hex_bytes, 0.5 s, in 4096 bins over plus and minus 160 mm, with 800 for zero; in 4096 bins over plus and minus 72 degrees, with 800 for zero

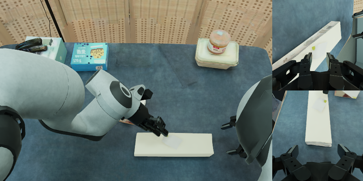R 328 774 257, -67 75 -1, -1 0 100, 85. L 90 775 287, 69 66 -30, 60 -75 -28, 33. Camera 860, 0 86 52, 100 0 0

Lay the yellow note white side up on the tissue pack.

8008008008008008000027FC9485258008008009E2
